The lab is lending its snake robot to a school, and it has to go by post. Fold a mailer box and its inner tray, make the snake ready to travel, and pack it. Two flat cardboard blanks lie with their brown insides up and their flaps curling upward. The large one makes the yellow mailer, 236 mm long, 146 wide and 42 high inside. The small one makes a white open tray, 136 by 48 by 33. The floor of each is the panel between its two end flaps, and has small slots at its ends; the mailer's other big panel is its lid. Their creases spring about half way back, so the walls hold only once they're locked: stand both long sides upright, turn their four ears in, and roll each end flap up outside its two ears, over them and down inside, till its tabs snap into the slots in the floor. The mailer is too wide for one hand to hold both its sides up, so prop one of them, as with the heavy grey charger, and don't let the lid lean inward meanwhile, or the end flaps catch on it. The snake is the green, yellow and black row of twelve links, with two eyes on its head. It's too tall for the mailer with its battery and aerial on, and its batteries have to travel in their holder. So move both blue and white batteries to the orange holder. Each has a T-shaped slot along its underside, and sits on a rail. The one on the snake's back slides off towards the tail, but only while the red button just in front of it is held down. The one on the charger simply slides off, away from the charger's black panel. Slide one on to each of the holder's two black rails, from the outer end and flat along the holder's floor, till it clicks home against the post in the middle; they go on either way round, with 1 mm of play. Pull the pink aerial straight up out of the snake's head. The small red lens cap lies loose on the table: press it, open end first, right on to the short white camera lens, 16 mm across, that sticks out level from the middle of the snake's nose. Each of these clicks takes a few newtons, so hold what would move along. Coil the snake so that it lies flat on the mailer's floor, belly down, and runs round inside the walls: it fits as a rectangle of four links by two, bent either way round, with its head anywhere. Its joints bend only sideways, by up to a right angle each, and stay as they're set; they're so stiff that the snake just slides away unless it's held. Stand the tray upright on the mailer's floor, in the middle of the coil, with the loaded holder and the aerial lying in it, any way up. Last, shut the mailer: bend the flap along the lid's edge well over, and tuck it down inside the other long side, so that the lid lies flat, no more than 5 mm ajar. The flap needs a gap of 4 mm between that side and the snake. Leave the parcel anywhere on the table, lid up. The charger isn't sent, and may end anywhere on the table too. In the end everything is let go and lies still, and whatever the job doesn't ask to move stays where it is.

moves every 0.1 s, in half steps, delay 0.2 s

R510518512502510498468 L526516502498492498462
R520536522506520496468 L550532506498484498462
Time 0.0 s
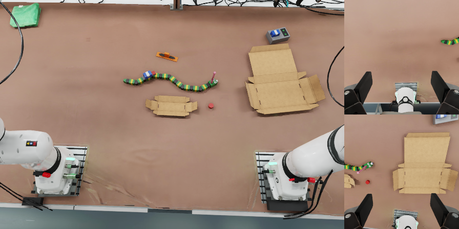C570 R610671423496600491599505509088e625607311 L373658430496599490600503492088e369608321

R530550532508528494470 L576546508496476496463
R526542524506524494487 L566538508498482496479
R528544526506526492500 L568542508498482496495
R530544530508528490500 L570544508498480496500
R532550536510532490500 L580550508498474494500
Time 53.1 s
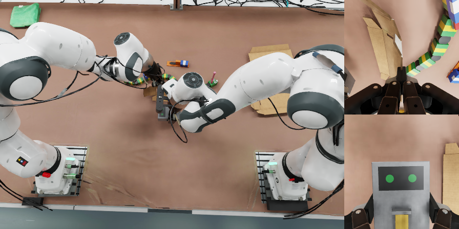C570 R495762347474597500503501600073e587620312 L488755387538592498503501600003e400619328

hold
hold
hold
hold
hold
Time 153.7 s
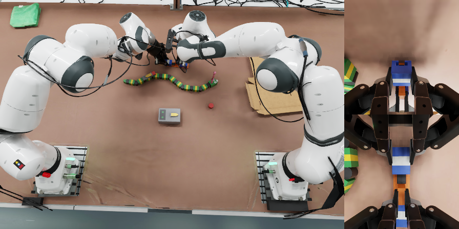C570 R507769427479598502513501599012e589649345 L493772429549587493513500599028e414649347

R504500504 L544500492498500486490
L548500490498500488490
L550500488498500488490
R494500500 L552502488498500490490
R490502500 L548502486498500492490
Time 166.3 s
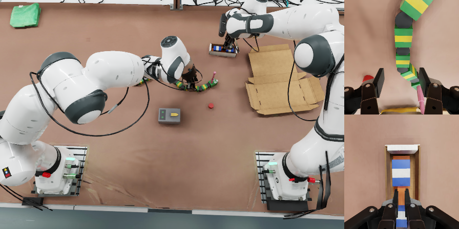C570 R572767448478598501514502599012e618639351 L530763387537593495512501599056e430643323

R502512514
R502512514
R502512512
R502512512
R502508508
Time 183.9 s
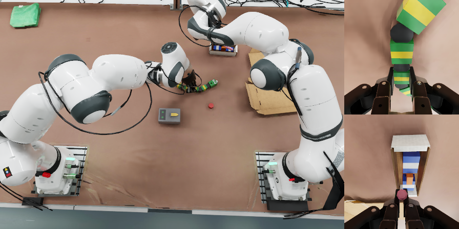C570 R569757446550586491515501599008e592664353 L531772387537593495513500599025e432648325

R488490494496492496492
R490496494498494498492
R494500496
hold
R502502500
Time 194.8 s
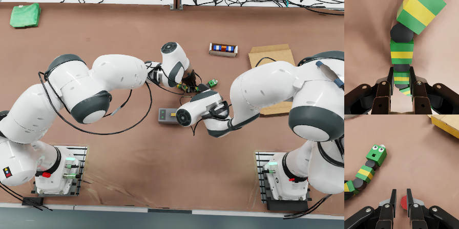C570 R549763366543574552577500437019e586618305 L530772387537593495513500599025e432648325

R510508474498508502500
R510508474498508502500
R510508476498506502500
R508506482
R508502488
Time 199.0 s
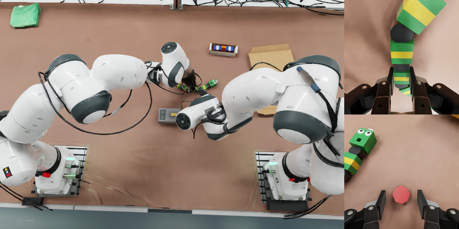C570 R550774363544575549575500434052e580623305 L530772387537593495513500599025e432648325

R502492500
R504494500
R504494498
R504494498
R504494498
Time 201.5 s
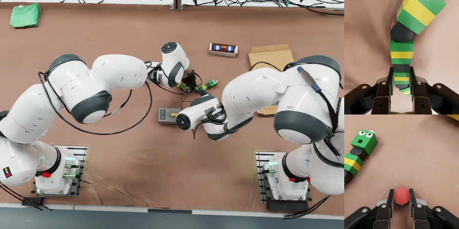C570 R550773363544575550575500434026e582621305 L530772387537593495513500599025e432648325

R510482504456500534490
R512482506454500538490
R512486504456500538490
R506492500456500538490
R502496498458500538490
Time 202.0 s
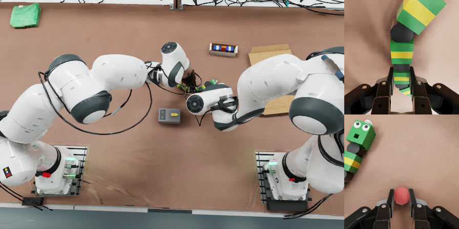C570 R551771364527591531575500434026e591616309 L530772387537593495513500599025e432648325

R498498500460500538490
R496498504462498538490
R496498508462498538490
R496498512464498538490
R496496516464500540490
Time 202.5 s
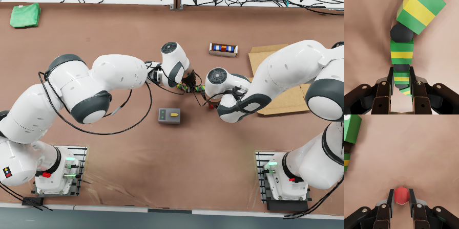C570 R552771361506600503575497434026e602613314 L530772387537593495513500599025e432648325

R496498520466500540490
R496502518464502538490
R492506518462502538490
R482508522462502540490
R474510526460502542490
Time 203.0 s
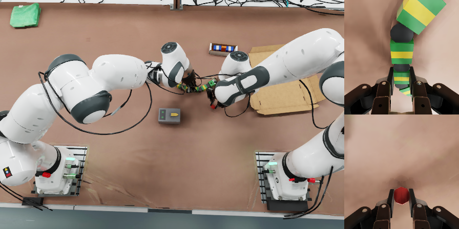C570 R554770360485597479575497434026e612614322 L530772387537593495513500599025e432648325

R472514530460504542490
R470516532460504544490
R470518534460506546490
R468518534460506546490
R468516536472508536490e538570580
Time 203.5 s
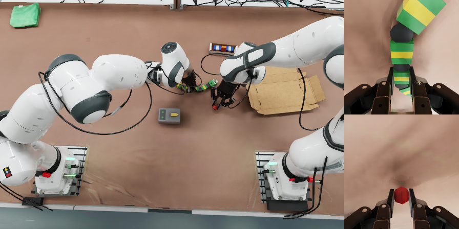C570 R555770359467583455577495436026e620620333 L530772387537593495513500599025e432648325

R468512536484508526490e522552556
R470508534494506518490
R476502530500506512490
R480500530502506510490
R482500528502506510490
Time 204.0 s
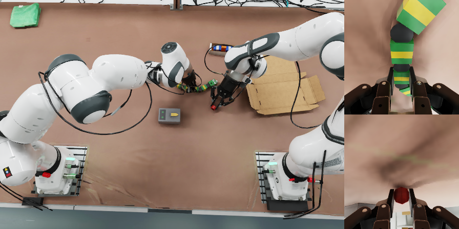C570 R553772360457572445576496436026e625627342 L530772387537593495513500599025e432648325

R486504524502504508490
R492506518
R498508510
R500508506
R502504502
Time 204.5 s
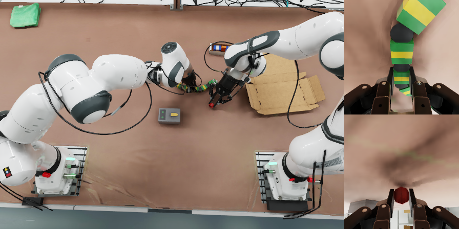C570 R551772363454571447575500434026e625628343 L531772387537593495513500599025e432648325

hold
hold
hold
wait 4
R502500500500500498518
R502500500500500498518
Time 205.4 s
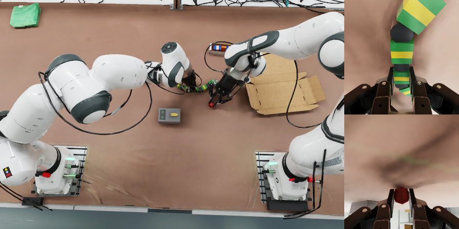C570 R551773363453570447575500434026e625629344 L531772387537593495513500599025e432648325

R502500500500500498518
R502500500500500498510
hold
hold
hold
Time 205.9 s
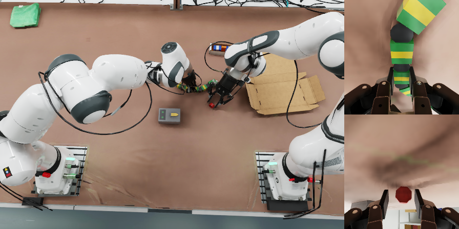C570 R551773364453570447575500434044e625629344 L531772387537593495513500599025e432648325

hold
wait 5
R502500498510500490500
R502498498522498482500
R500496494530498474500
R498490486534496468500
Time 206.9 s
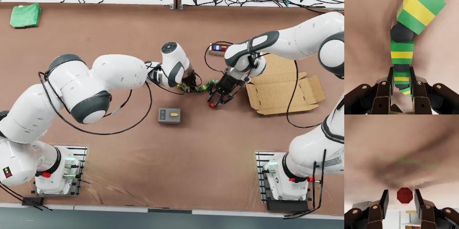C570 R551774365454573450574500433044e624628342 L531772387537593495513500599025e432648325

R500488482534496466500
R502488482536496466500
R510494486536498468500
R514498488536498468500
R514498490524498478500
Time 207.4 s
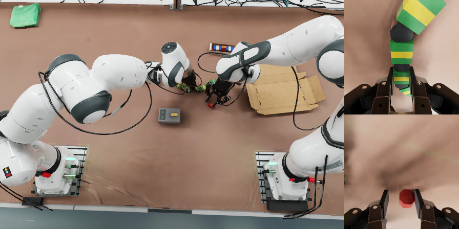C570 R549774365469588465575500433044e617622335 L531772387537593495513500599025e432648325

R514496490514498486500
R514496494506498494500
R516498500
R514500498
R510500496
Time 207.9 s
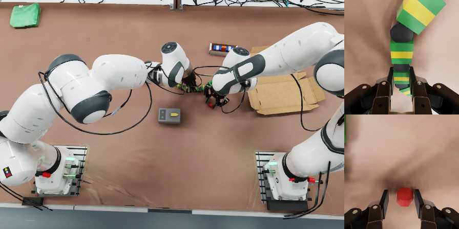C570 R549773364478595476575500434044e611618328 L531772387537593495513500599025e432648325

R508498494
R504498494
R502496496
hold
hold
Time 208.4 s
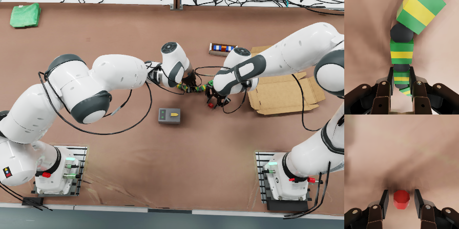C570 R551774363480595476575500434044e612617328 L531772387537593495513500599025e432648325

hold
hold
hold
R498502500500500500460
R498502500500500500460
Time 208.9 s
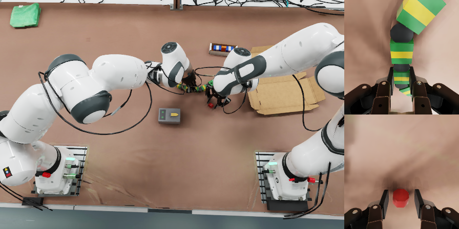C570 R551773363480595477575500434044e611617327 L531772387537593495513500599025e432648325

R498502500500500500460
R498502500500500500475
R498502500500500500476
R498502500500500500476
hold
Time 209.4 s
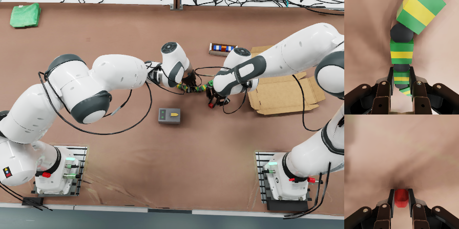C570 R551773363480595477575500434024e611617327 L531772387537593495513500599025e432648325

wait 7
R502492504498502500490
R504480508
R514468534498510500490
R526456558500514500490
R526454560498514500490
R532450566496516502490
R534448570496518502490
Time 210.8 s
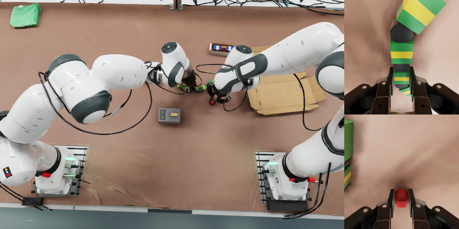C570 R553770369479596479572500430024e612616326 L531772387537593495513500599025e432648325

R534450572496520502490
R536452576496522502490
R536454578496522502490
R526464556494514502490
R524474554494514502490
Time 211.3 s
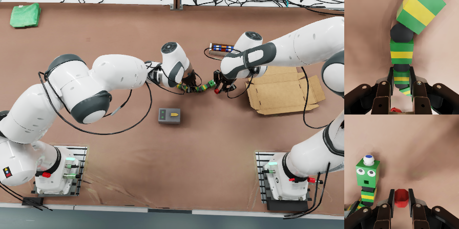C570 R559764382477596482564501423024e616615325 L531772387537593495513500599025e432648325

R526482558494516502490
R526494560496516502490
R526506562496514502490
R524530558494514502490
R520546554494512502490
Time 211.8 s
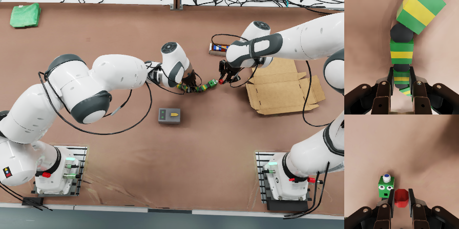C570 R566761394475596486554502416024e618616327 L531772387537593495513500599025e432648325

R512548544494508504490
R506548540494508504490
R504544536496506504490
R502538532498504504490
R502528526
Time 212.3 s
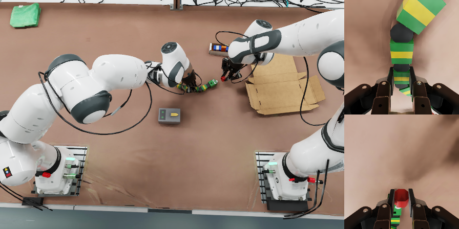C570 R569768400475596485549500413024e618620333 L531772387537593495513500599025e432648325

R496522518
R490518514498502502490
R490514512
R484510508
R480508504
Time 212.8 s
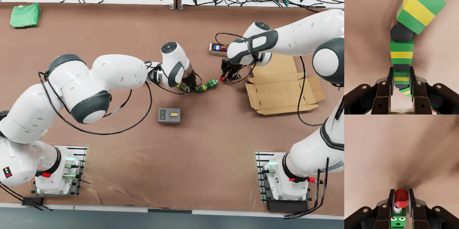C570 R569772401475596486548500412024e618623336 L531772387537593495513500599025e432648325

R474506502
R474504502
R480504504
R486504506
R490504506
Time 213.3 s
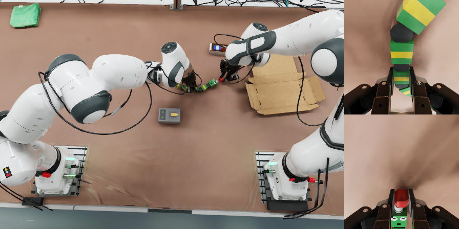C570 R567772401475596486548499412024e617623337 L531772387537593495513500599025e432648325

R490504508
R490504508
R490504508
R494504506
R498504504
hold
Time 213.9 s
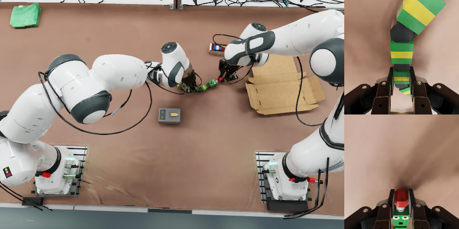C570 R566773401474596486548500412024e617624337 L531772387537593495513500599025e432648325

hold
hold
hold
R500498496
R500498496
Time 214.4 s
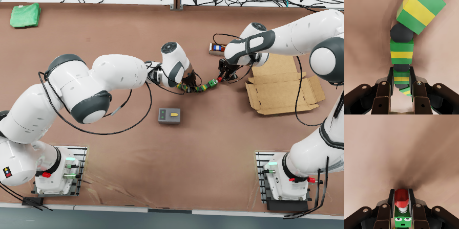C570 R566773402473595485547500412024e617624338 L531772387537593495513500599025e432648325

R500498496
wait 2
R498498492
R494498488
R492498486
R492498486
R490498484
R486498482
R478498478
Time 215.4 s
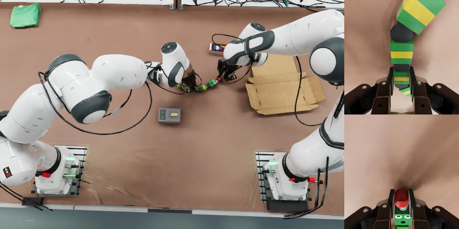C570 R564773401473595485548500412024e617624338 L531772387537593495513500599025e432648325

R472498476
R466498474
R462498474
R460498472
R462498474
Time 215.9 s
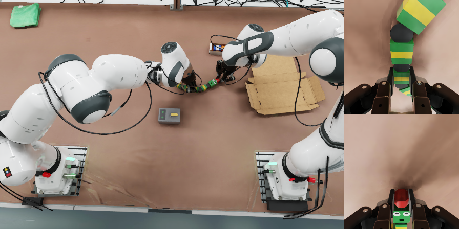C570 R562773399473595484548499412024e617624338 L530772387537593495513500599025e432648325

R472498478
R478498482
R484498486
R488498488
R494498490
R498498494
R504498496
R504498496
R504498496
R504498496
R504498496
R502498496
R502498496
R502498496
R502498496
R500498496
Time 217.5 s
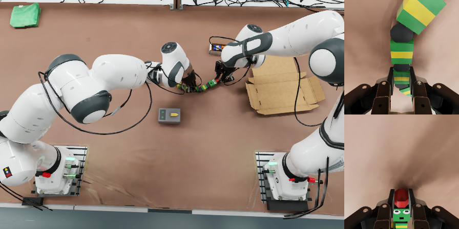C570 R561773399473595485548499412024e616624338 L531772387537593495513500599025e432648325

hold
hold
hold
hold
hold
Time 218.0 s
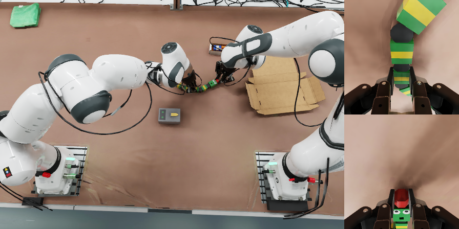C570 R561773398474595485548500412024e616624337 L531772387537593495513500599025e432648325

R498498500500498502526 L500500504500500500525
R498498500500498502526 L500500504500500500525
R498498500500498502526 L500500504500500500525
R498498500500498500516 L498502502500500500519
L494506498498500500506
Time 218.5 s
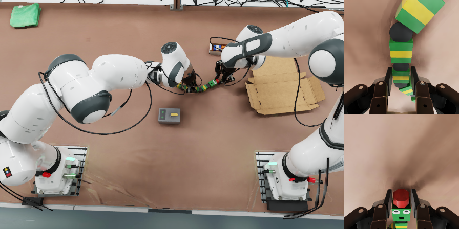C570 R561773398474595485547500412040e616624337 L531772387538593495513500599038e432648325

L494508496
L494508496
L494508496
L494506496
L496502494
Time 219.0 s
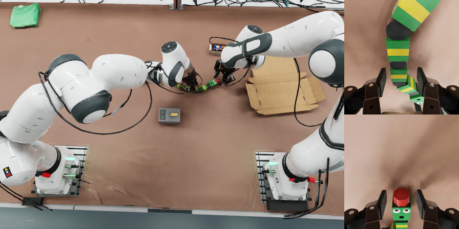C570 R561773398474595485548500412050e616624337 L531772388538592496513500599050e432649325

L498500494
L500498494
L500498494
L498498496
L498474498
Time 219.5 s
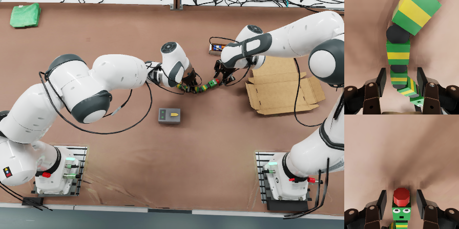C570 R561773398474595485548500412050e616624337 L531773387538592495513500599050e432649325

L498452498
R502476502 L492438500500504502500
R502450502 L484434500500508502500
R500440502 L468442504502516504500
R500440502 L454454508504524506500
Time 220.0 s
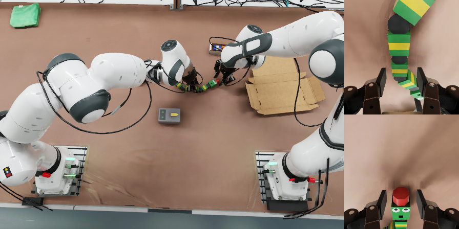C570 R561771398474595485548499412050e616623336 L532767387539592494514501599050e430647325

R486452490 L438472510504532510500
R474468480 L430482514504538510500
R454484466498506500500 L424490514506544510500
R444494460498508500500 L426492514506546510500
R454498468498508498500 L444492508504534508500
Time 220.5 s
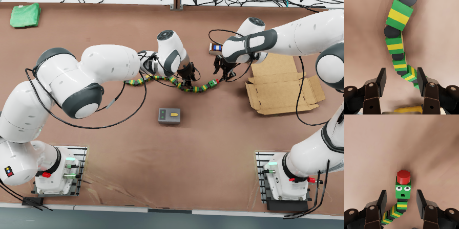C570 R557762397473595485550500414050e616619331 L524762390535593487534500594050e426642327

R456500474500508498500 L450490506504532508500
R462500480502510500500 L454490504506530508500
R464500482502510500500 L456492504506530508500
R474502488502510500500 L464490504504522506500
R478506492502510500500 L468494504504518506500
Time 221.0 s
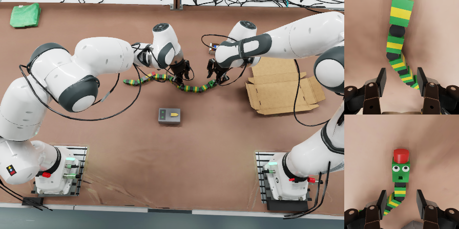C570 R549761391473595483551499414050e613618329 L516763392530594482552500586050e423641330

R480508494502510500500 L470496504504516506500
R480512494502510500500 L472498504504514506500
R478514494502508500500 L472498504504514506500
R478516494502508500500 L472498504504514506500
R476518496502510500500 L472500504504514508500
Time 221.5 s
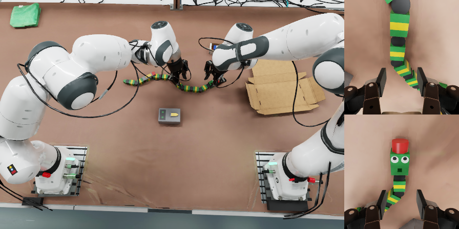C570 R546762389474595483550499414050e612618329 L512763392528594479561499579050e422641332

R478518498502510500500 L474500504504512508500
R482518500502510502500 L480498504504508506500
R488518504502508502500 L486496504504504506500
R490516506500508502500 L486496504504502506500
R490516506500508502500 L488496504504502506500
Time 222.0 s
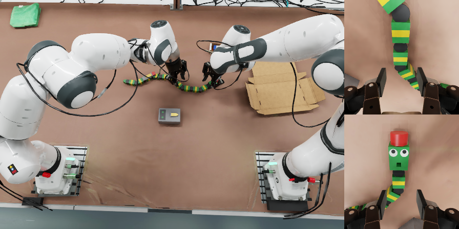C570 R544762387474595484550499413050e611618329 L510764392526594478565500576050e422641332

R490516506500508502500 L488496504504502506500
R490514506500508502500 L490496502
R492510504 L492494502
R494504502 L496494500
R494498502 L496496498
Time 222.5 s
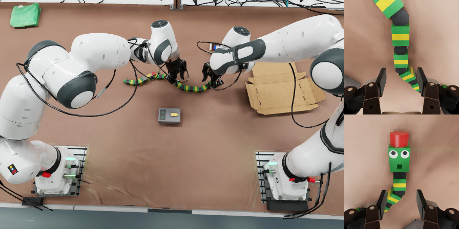C570 R543764388473595485547499412050e611619330 L509764393524595479567499574050e421640332

R496496504 L498498498
R496496504
R498496504
hold
hold
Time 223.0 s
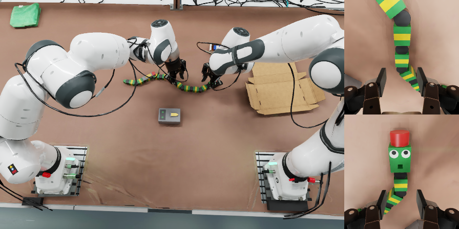C570 R543764388472595485547500412050e611620330 L508763393523595480566500575050e421640332

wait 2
R500514498 L502516500
R500526498 L502528500
R500534498 L502536500
R500530500 L504534504
R500528504 L508536508
R500526506 L510536512
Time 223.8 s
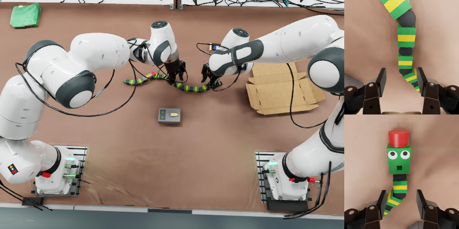C570 R543767387473595484546499411050e610621331 L507765391522595478566501575050e421640332

R500524506 L510536512
R500524506 L512536512
R500524506 L512536514
R500524506 L514536514502500496500
R500518506 L514530514
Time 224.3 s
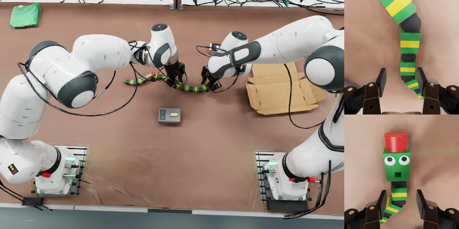C570 R543770387472595484546498411050e610623334 L507768391522595478566502575050e422641333

R502514506 L516524514
R502508508 L516518516
R502506508 L518516516
R504506508 L518516516
R504506506 L518514512
